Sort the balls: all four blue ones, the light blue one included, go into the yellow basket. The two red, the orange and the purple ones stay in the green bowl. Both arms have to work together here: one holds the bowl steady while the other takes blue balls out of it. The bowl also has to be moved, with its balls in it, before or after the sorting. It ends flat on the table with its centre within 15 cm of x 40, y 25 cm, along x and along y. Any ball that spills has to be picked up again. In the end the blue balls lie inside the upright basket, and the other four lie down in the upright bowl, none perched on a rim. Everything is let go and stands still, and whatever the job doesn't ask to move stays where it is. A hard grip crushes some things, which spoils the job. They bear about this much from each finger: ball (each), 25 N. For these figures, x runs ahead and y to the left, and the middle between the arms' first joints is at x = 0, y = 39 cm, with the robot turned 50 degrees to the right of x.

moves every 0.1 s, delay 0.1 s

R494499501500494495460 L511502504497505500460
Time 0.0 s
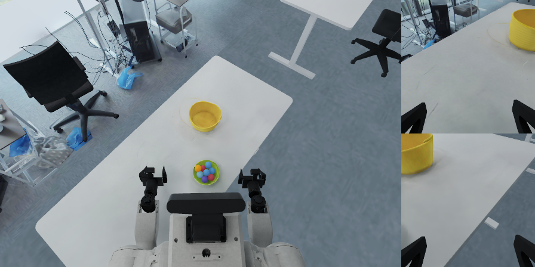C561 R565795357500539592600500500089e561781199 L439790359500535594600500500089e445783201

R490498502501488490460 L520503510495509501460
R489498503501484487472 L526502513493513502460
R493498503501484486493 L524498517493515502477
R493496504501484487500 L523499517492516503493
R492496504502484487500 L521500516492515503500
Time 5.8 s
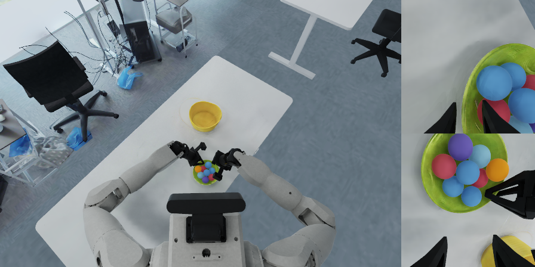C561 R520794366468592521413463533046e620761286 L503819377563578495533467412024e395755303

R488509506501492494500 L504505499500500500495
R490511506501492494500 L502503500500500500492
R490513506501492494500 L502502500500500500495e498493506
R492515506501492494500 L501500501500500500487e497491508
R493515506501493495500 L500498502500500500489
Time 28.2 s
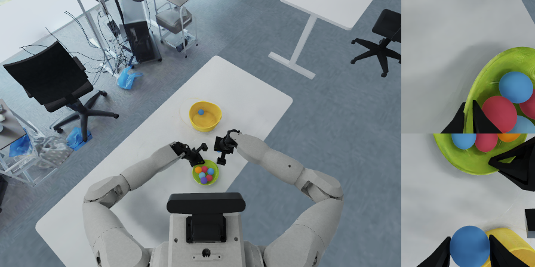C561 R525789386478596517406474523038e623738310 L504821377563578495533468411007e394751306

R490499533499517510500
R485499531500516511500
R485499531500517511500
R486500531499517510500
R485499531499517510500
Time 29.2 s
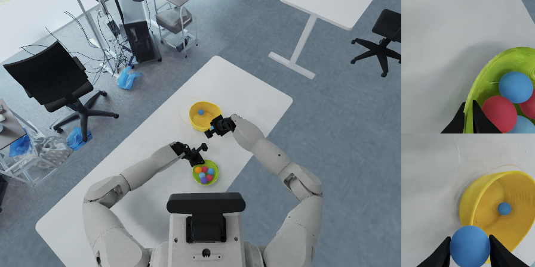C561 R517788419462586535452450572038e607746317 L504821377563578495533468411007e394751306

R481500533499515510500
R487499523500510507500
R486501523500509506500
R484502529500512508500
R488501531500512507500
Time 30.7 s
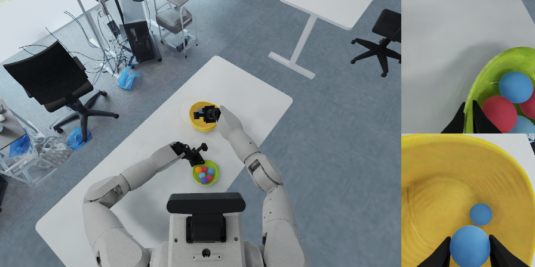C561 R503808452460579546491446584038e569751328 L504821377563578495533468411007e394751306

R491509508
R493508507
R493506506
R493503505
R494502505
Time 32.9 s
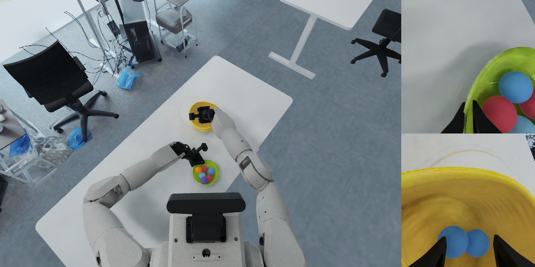C561 R496810454458577547489444582048e561749330 L504821377563578495533468411007e394751306

R525455488
R524453481500501499500
R518452475500500499500
R513462467500492495500
R512474462499485491500
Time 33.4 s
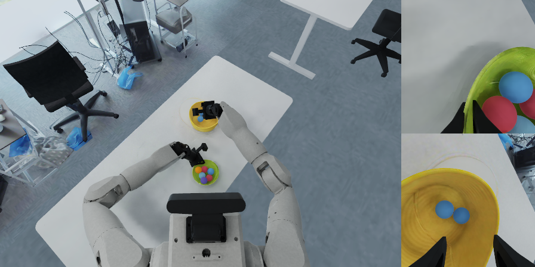C561 R503786445458578547487444582047e580749327 L504821377563578495533468411007e394751306

R512483463500484490500
R510490465500484490500
R507495478500490494500
R506495480500490494500
R505497472500486491500
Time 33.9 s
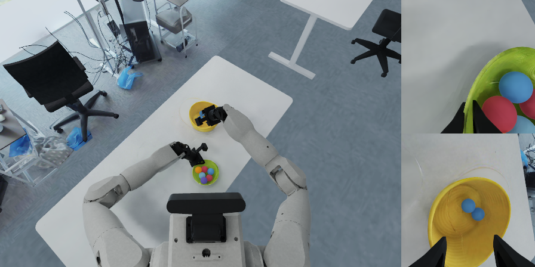C561 R505781429459584536460449576047e594746324 L504821377563578495533468411007e394751306

R505496466500483489500
R506496469501483490500
R507496470501483490500e514495496
R506496470500484489500e512495496
R504498469499484490500
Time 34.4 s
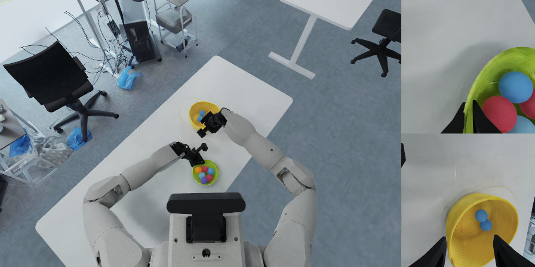C561 R507779413466590525431457559047e601743323 L504821377563578495533468411007e394751306

R503498469500483490500
R505496470500483490500
R506495471500483489500
R505495472501483490500
R503496471501483490500
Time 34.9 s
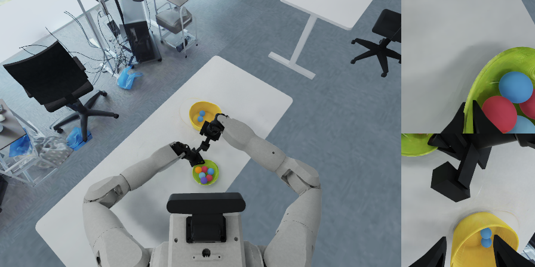C561 R507778397476596516410472534047e605740323 L504821377563578495533468411007e394751306

R504498470500484490500
R504498470500484490500
R502500468500483490500
R501502468500483490500e507482507
R498507468500483490500e505480509
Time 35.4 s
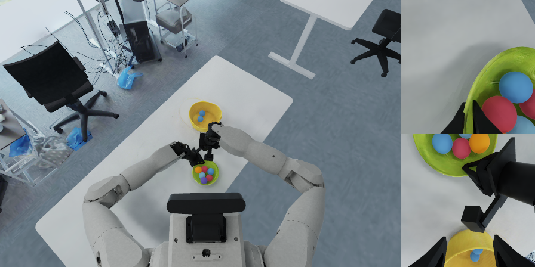C561 R508779381490599511401489504047e608737323 L504821377563578495533468411007e394751306

R498505470501483490500
R495507473501484491500
R492515472500484491500e493489511
R493513480500489493500e495483512
R491512484501492496500
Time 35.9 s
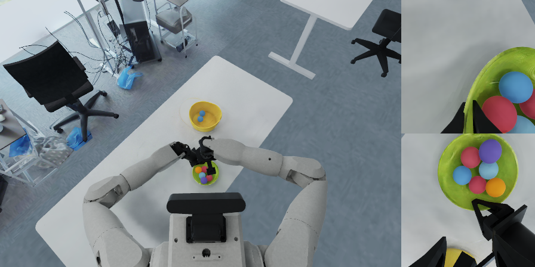C561 R507787365505599509403507476047e608731327 L504821377563578495533468411007e394751306

R489512486501493497500
R489521480500492496500e488500507
R490530478499495497500e490505503
R492532483
R494529490
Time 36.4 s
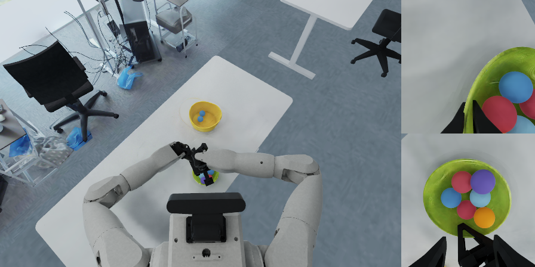C561 R503797357510599511407513464047e603731329 L504821377563578495533468411007e394751306

R497524491
R500522494
R501520498
R502519500
R501516499e499516490
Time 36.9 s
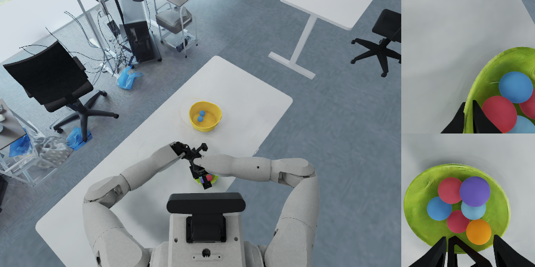C561 R502807356509599512407513465047e602736327 L504821377563578495533468411007e394751306

R500513498e499517490
R501514495
R502511497
R502509500
R501508500
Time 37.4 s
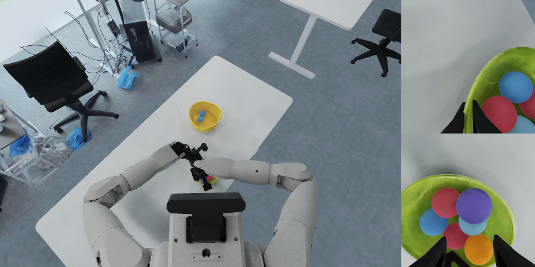C561 R502813355509599511407513466047e601741324 L504821377563578495533468411007e394751306

R500508500
R500506499e499509494
R500504498e500508494
R501505495
R501502498
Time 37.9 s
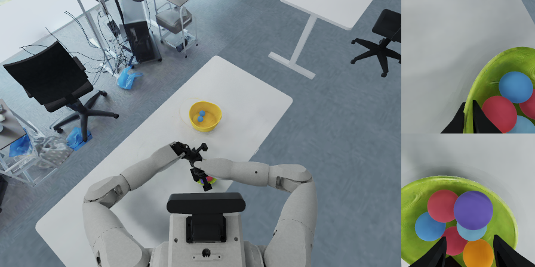C561 R502815355509599511407512465047e601743323 L504821377563578495533468411007e394751306

hold
hold
hold
hold
R500506504498496503500
R499511508497493506500
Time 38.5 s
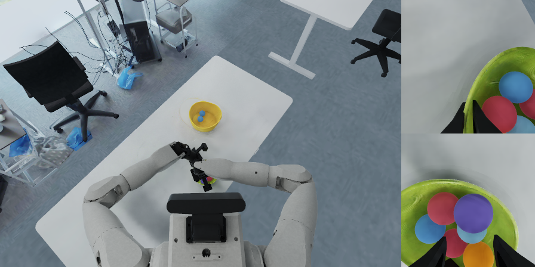C561 R502816355508599510407512464047e601743323 L504821377563578495533468411007e394751306

R501510508498495505500
R502509504
R502510500
R501510499
R501509499
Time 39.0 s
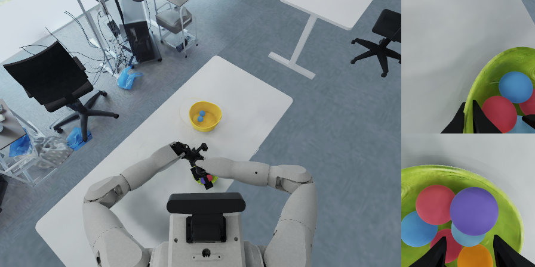C561 R501820358503600509409506458047e601744322 L504821377563578495533468411007e394751306

R500509499
R500509499
R501508500
R502507500
R501504498
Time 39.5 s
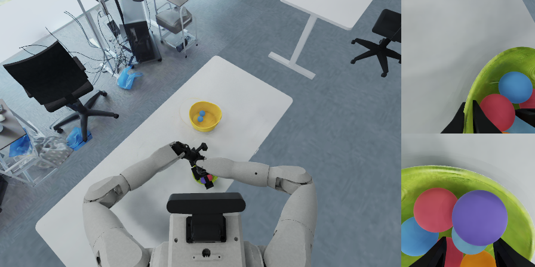C561 R502822359502600510409506459047e601745321 L504821377562578495533468411007e394751306

R500502498
R499501498
R499501498
R499501498
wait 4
R500500500500499500495
R500500500500500500495
R500500500500500500492
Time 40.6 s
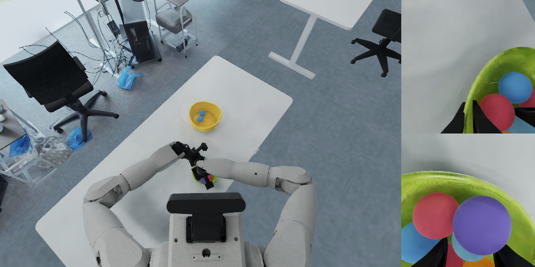C561 R502823359503600509409506459044e601745321 L504821377562578495533468411007e394751306

R500499500500500500492
R500500500500500500492
R500500500500500500493
R500500501500500500495
R500500500500500500495
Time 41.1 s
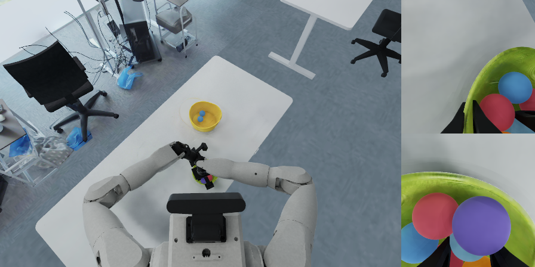C561 R502823359502600509409506459038e601745321 L504821377562578495533468411007e394751306

R500492500500500500506
R500484499
R500474498
R500468500
R501459503
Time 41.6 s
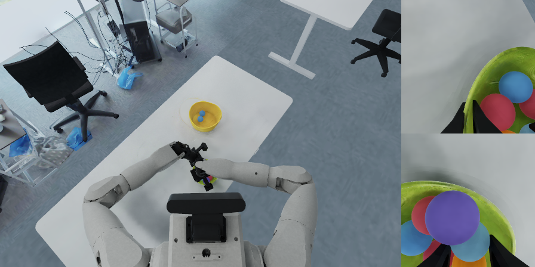C561 R500818355503600507410505457038e602744322 L504821377562578495533468411007e394751306

R502453503
R501455502
R501459502
R502476501
R502491502e502489505
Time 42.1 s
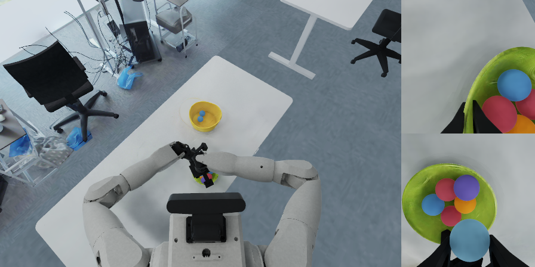C561 R500799355502600508410505457038e604736326 L504821377562578495533468411007e394751306

R502499503e501493504
R502500501
R502499502
R501499502
R502500502
hold
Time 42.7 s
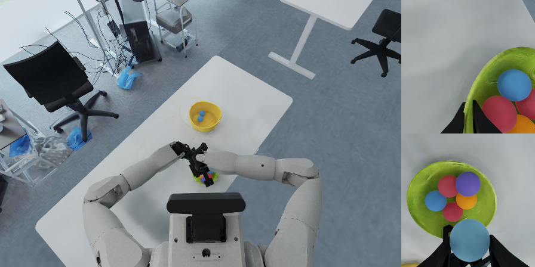C561 R500797355502600508410506457038e605734327 L504821377562578495533468411007e394751306

hold
hold
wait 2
R505490509
R510479518500501500500
R516470529501509503500
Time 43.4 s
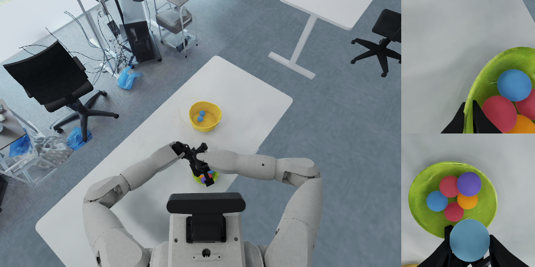C561 R501796356502600507410505457038e606732327 L504821377562578495533468411007e394751306

R517465534503516505500e518474502
R518471533502518506500e518477500
R515474532502517506500
R512482530502518507500
R510486528501518507500
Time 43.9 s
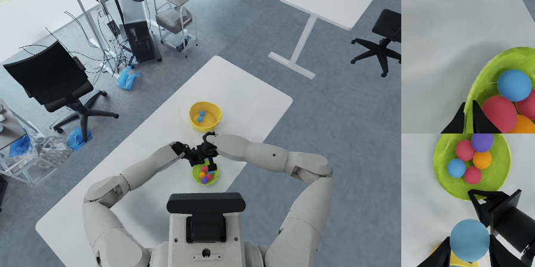C561 R508780372494599511402496483038e612723328 L504821377562578495533468411007e394751306

R509490528501518507500
R507493530501518507500
R505498529500518507500
R503501528500518507500
R501503527500517507500
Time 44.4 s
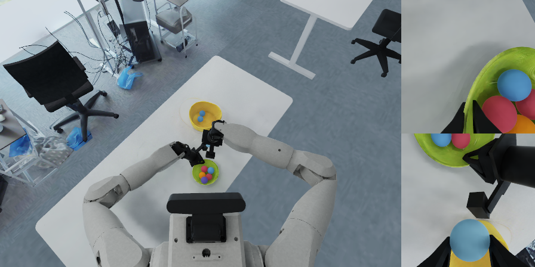C561 R511775388485598516403483516038e614723327 L504821377562578495533468411007e394751306

R500504527500517507500
R499506527501518507500
R496506527501517507500
R495506526500517507500
R496506527500517507500
